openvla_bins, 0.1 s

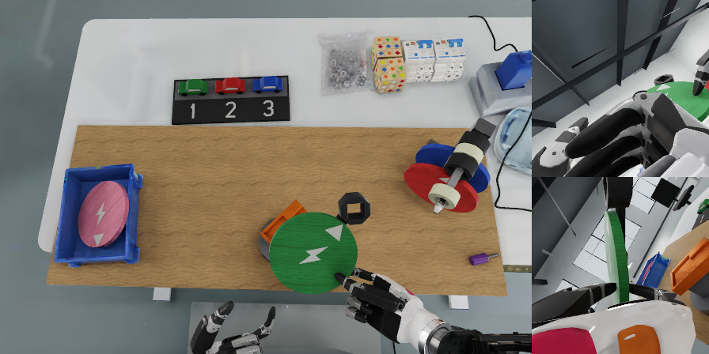R 109 151 676, -89 -45 6, 15 -15 98, 9, tips -24 127 186, -25 161 193, -32 130 140, -50 131 138, -69 135 136. L -21 194 633, 37 -90 -22, 84 23 48, 65, tips 26 107 192, 27 186 198, 33 132 139, 50 134 137, 68 137 135. Camera 875, -4 -35 -94

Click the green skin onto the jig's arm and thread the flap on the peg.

142 125 129 150 141 130 0 128 128 128 128 128 128 128 128 128 128 128 128 128 128 128 128 128 128 128 128 128 176 128 128 128 128 128 128 128 128 128 128 128 128 128 128 128
